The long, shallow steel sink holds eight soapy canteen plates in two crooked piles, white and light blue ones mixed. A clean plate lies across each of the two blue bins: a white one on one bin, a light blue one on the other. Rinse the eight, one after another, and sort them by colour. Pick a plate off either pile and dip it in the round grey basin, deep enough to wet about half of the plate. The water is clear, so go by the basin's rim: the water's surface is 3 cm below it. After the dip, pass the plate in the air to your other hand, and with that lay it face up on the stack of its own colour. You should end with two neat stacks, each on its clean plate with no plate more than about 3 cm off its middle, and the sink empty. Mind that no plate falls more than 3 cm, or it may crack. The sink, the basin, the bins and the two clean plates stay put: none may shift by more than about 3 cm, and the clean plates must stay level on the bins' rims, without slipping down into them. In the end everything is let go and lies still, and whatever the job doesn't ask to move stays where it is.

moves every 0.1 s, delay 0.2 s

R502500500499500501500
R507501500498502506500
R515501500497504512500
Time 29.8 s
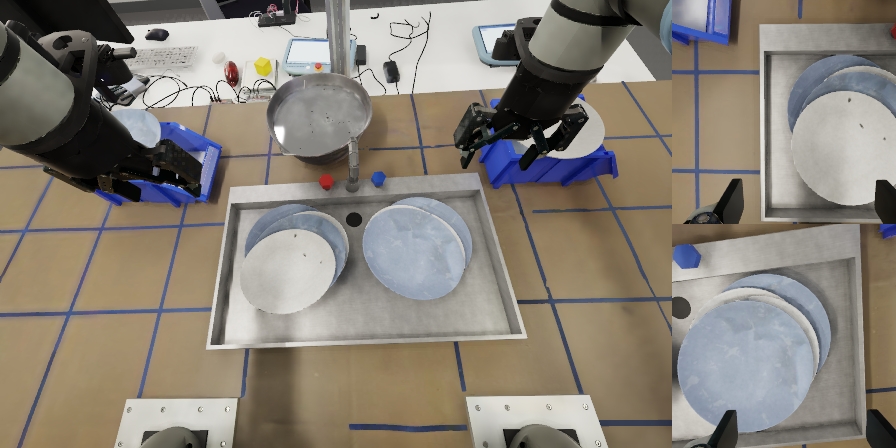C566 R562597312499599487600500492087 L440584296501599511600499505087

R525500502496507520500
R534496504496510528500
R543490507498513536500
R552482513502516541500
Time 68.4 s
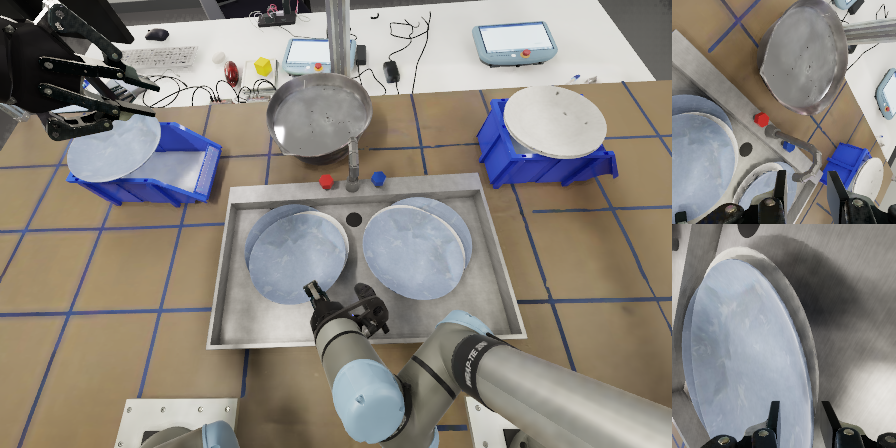C566 R484654274468577555541564435031 L441561320550574544549434556030

R498502502
R498501501500500500482
R499500500500500500495
R499500500500500501495
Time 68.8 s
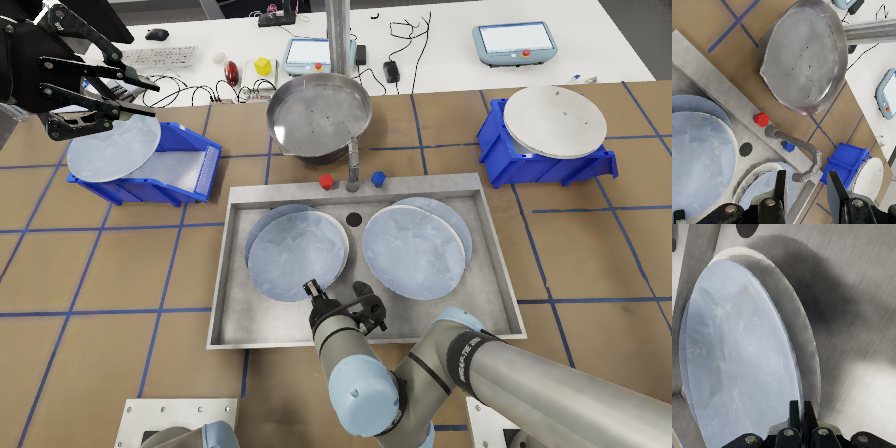C566 R484655275469577555541563434005 L441561320550574544549434556030

R499499500500500501495
R499493500
R500487500
R500482500
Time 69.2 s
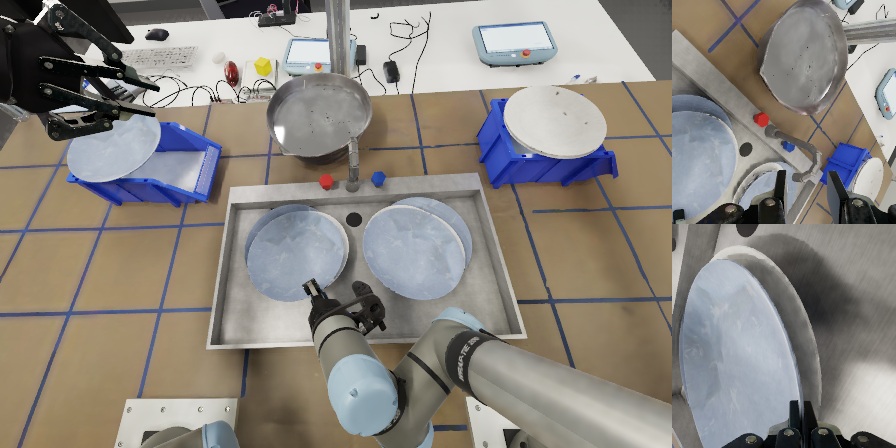C566 R484655275469577555541563434005 L441561320550574544549434556030

R500477500
R500475500
R501475500
R501481500
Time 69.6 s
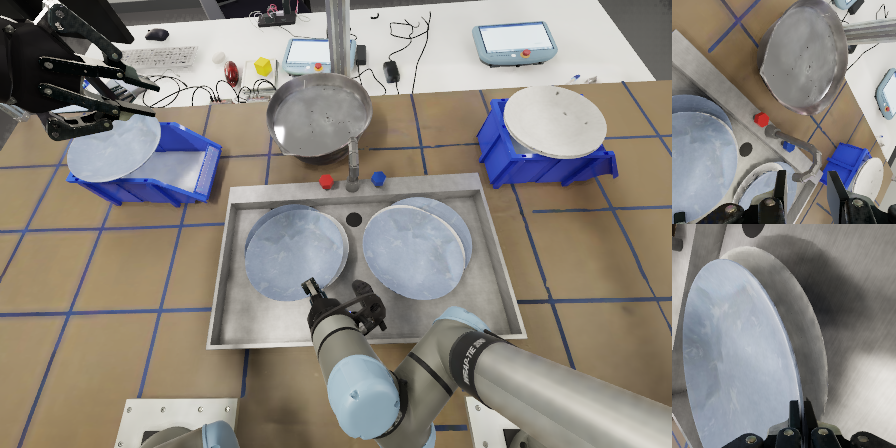C566 R484651275469577555541563434005 L441561320550574544549434556030

R501486500
R500492500
R500495501
R500497501
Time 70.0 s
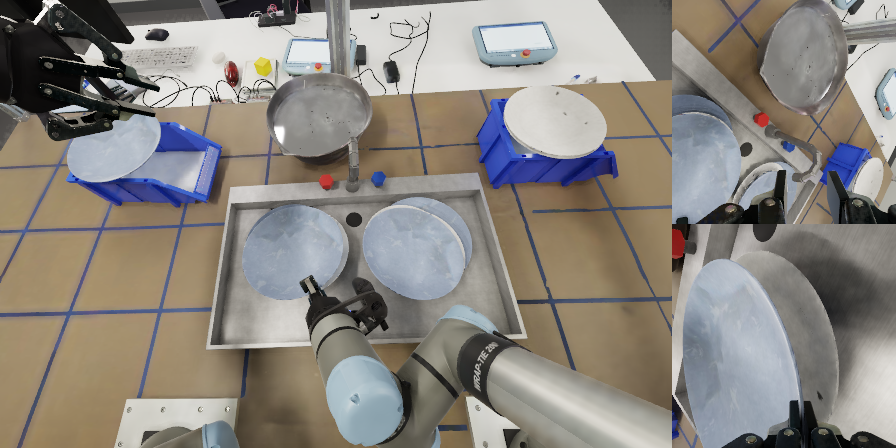C566 R484647275469577555540563434005 L441561320550574544549434556030

R500497500
R500498500
hold
hold
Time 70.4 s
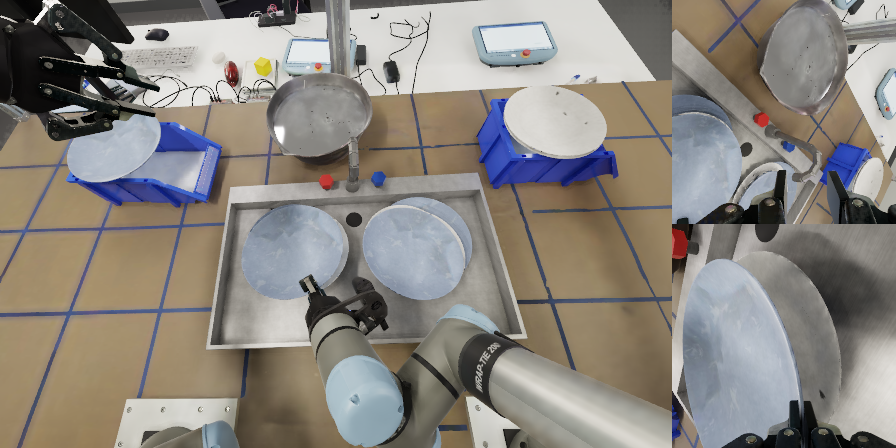C566 R484646275469577555540564434005 L441561320550574544549434556030

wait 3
R499499504
R494493516
R488484533499502499495
R482472553498503499495
R478459573497505499495
